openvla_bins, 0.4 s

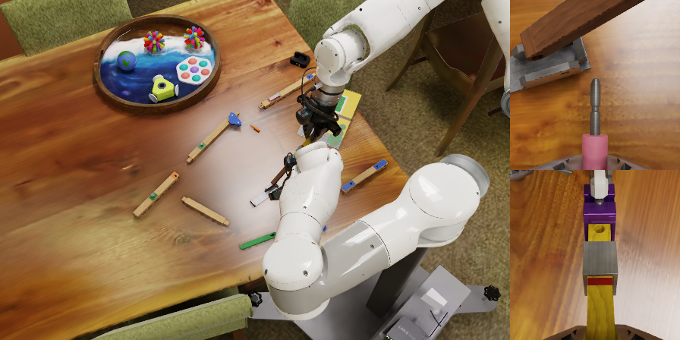R 149 -85 1271, -15 61 78, -62 -67 41, 12. L 97 74 1299, -15 25 96, 93 -28 22, 10. Camera 1204, 0 -51 -86

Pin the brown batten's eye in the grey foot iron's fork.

128 129 128 128 128 128 0 127 128 126 123 111 73 0
